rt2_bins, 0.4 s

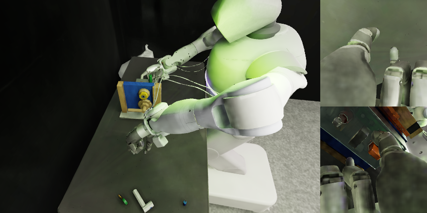R 478 -133 128, 12 92 -37, -99 14 2, 51, tips -56 -59 201, -53 -120 200, -29 -73 101, -9 -76 96, 11 -84 87. L 472 324 129, -2 33 -94, 99 12 2, 35, tips -46 75 196, -46 119 196, -23 80 98, -2 81 92, 15 86 84. Camera 364 727 826, 4 -70 -72, -100 -5 0

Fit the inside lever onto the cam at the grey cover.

0 128 128 128 128 128 128 108 128 128 128 128 128 128 128 128 128 128 128 128 128 128 128 130 144 117 126 126 148 160 128 128 128 128 128 128 128 128 128 128 128 128 128 128 128
